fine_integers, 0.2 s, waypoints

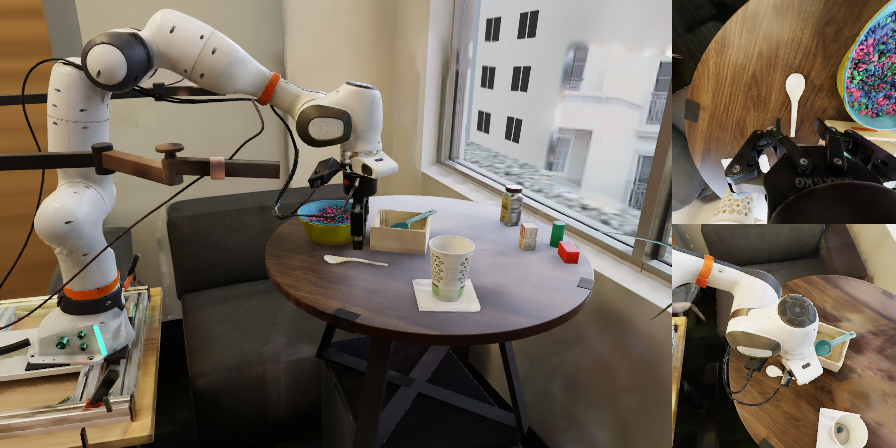R 587 -99 57, 0 0 -100, 37 93 0, 59. Camera 272 -1163 548, 22 90 -38, 97 -24 0
58698,-9855,5729,5989,30800,-8,5918

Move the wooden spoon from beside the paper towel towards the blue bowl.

58115,-9770,11018,6022,30879,-7,5996
